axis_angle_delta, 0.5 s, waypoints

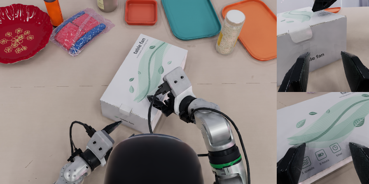R 384 -24 103, 64 61 -48, 68 -74 -3, 59. L 289 60 56, 74 -67 -7, -67 -72 -16, 43. Camera -60 14 815, 52 2 -85, 5 -100 1

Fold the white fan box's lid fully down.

right position: 0.1 -0.2 -2.1; rotation: -0.79 -0.60 -0.15 1.1; gripper: 6.0
left position: 1.7 -0.5 0.0; rotation: 0.50 0.63 -0.59 1.0; gripper: 4.4
